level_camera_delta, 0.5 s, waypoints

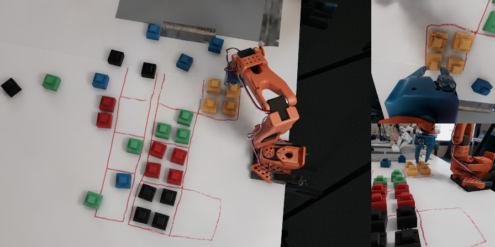R 118 858 358, 2 100 1, -100 2 5, 27. Camera 896, 0 96 29, 100 0 0

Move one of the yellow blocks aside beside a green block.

R497500499500499500475
